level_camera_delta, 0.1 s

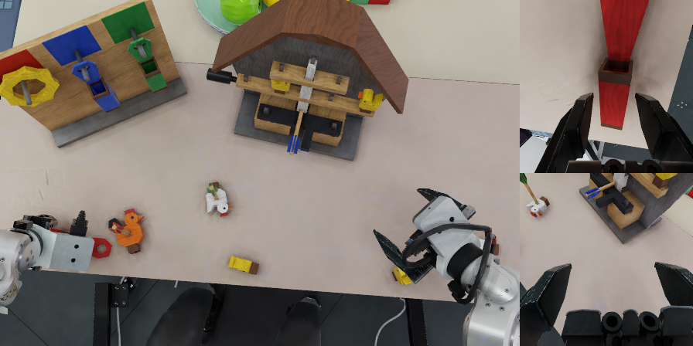R 196 677 106, -50 60 63, 74 -8 66, 82. L -340 796 90, -11 97 24, -22 21 -95, 42. Camera 820, 0 97 24, 100 0 0

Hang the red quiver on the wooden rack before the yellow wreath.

R500500500500500500501 L498505497498499501458
